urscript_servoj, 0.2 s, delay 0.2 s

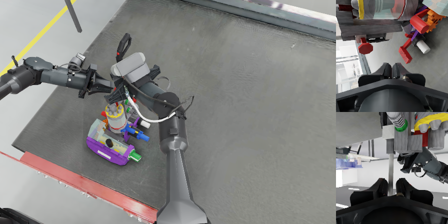R joints 26 118 -105 70 38 -76, 479 75 235, 45 83 -32, -87 49 4, 13. L joints 11 122 -91 -69 61 15, 500 152 107, 38 -78 -49, -22 44 -87, 0. Camera 131 -195 760, 46 17 -87, 35 -94 0
servoj([0.4575, 2.0593, -1.8262, 1.2165, 0.6546, -1.3325]) # right
rq_move(215) # right
servoj([0.1839, 2.1283, -1.5898, -1.2107, 1.0668, 0.2686]) # left
rq_move(255) # left

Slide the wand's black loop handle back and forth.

servoj([0.4526, 2.0816, -1.8143, 1.2190, 0.6573, -1.3315]) # right
rq_move(216) # right
